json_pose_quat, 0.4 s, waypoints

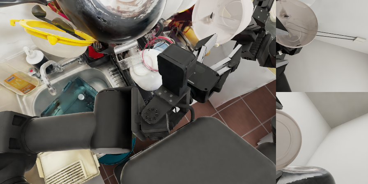R 332 -315 454, 36 64 68, 74 25 -62, 100. L 247 -216 483, 31 -95 5, -92 -29 28, 46. Camera 159 36 792, 27 -15 -95, -49 -87 0
{"right": {"position": [0.332, -0.315, 0.454], "rotation": [0.789, -0.399, -0.006, -0.467], "gripper": 0.100}, "left": {"position": [0.247, -0.216, 0.483], "rotation": [0.504, 0.609, -0.322, 0.522], "gripper": 0.046}}

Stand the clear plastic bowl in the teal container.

{"right": {"position": [0.331, -0.314, 0.456], "rotation": [0.806, -0.368, 0.001, -0.464], "gripper": 0.095}, "left": {"position": [0.266, -0.267, 0.488], "gripper": 0.045}}
